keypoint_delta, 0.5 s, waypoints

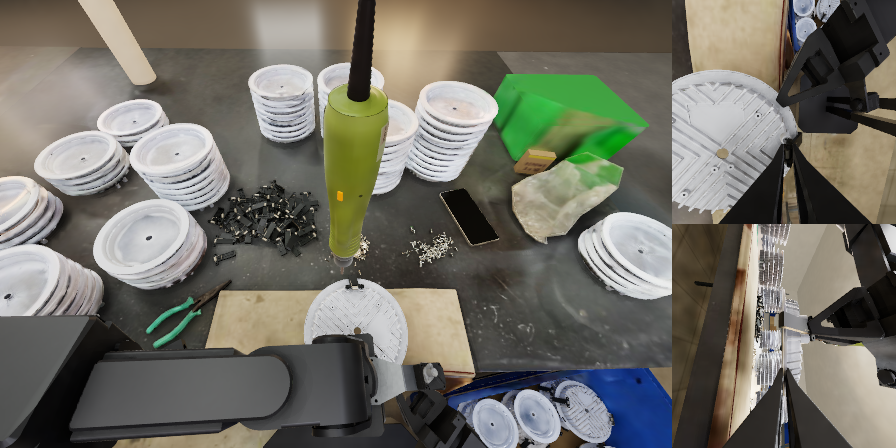R 103 477 8, -70 -17 70, 4 -98 -19, 3. L 45 437 3, 26 97 1, 5 -1 -100, 10. Camera 539, 1 84 54, 100 -1 0

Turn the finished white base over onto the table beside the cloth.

R500500500500492499500500501 L500500500502500467498500533
